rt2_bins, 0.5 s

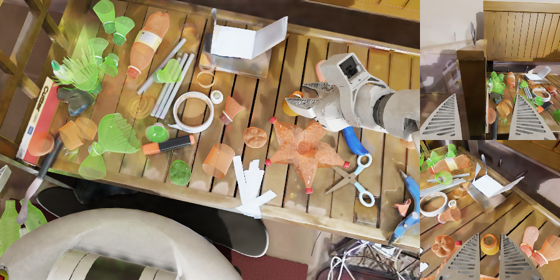R 652 -273 62, 37 44 -82, 77 -64 0, 42. L 341 264 206, 94 1 -35, 1 -100 0, 119. Camera 293 -155 809, 28 6 -96, 22 -98 0

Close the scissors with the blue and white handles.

0 121 121 156 127 130 128 135 128 128 128 128 128 128 3
